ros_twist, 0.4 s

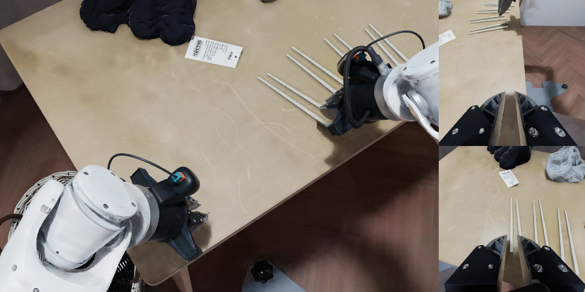R 378 -436 61, 55 16 -82, 28 -96 0, 18. L 340 -148 64, 1 -57 -82, -100 -3 0, 18. Camera 91 -28 820, 38 -25 -89, -54 -84 0

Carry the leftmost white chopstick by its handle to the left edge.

right_twist: {linear: {x: -0.003, y: 0.000, z: -0.057}, angular: {x: 0.00, y: 0.00, z: 0.00}}
right_gripper: {position: 0.017}
left_twist: {linear: {x: 0.000, y: 0.000, z: 0.000}, angular: {x: 0.00, y: 0.00, z: 0.00}}
left_gripper: {position: 0.018}
